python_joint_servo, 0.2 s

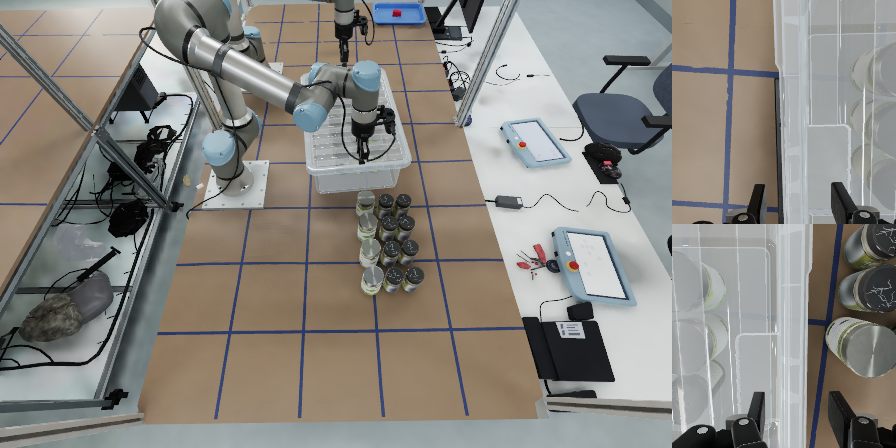R joints 69 -88 105 -108 -90 -26, 508 -422 227, 0 0 -100, 9 -100 0, 48. L joints -103 -93 -104 -73 90 -19, 458 131 226, 0 0 -100, 9 -100 0, 49. Camera 427 -1133 997, -1 50 -87, 100 -1 -2
right.servo_j([1.209, -1.542, 1.841, -1.891, -1.563, -0.447])
right.gripper.move(0.048)
left.servo_j([-1.801, -1.631, -1.811, -1.268, 1.574, -0.333])
left.gripper.move(0.049)

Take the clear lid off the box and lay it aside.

right.servo_j([1.207, -1.509, 1.914, -1.997, -1.563, -0.457])
right.gripper.move(0.043)
left.servo_j([-1.803, -1.662, -1.882, -1.167, 1.574, -0.335])
left.gripper.move(0.044)
